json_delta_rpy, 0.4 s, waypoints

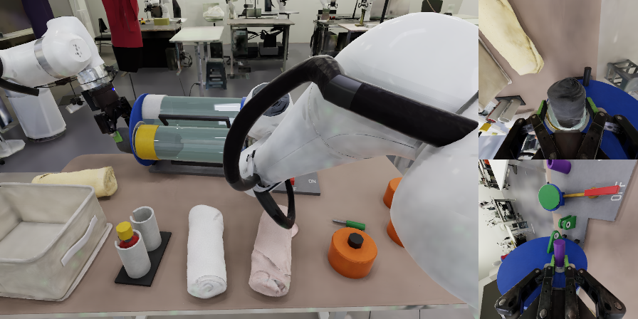R 602 -70 146, 71 6 -70, -71 9 -70, 22. L 661 330 152, -4 -24 -97, 99 -12 0, 86. Camera -94 -39 568, 82 1 -57, 0 -100 -2

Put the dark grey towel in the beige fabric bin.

{"right": {"position": {"x": 0.1, "y": 0.0, "z": 0.0}, "rotation": {"roll": 0.1, "pitch": 0.1, "yaw": -0.1}, "grip": 0.00}, "left": {"position": {"x": -0.6, "y": -2.0, "z": -14.1}, "rotation": {"roll": 0.0, "pitch": -0.1, "yaw": -0.1}, "grip": 1.00}}
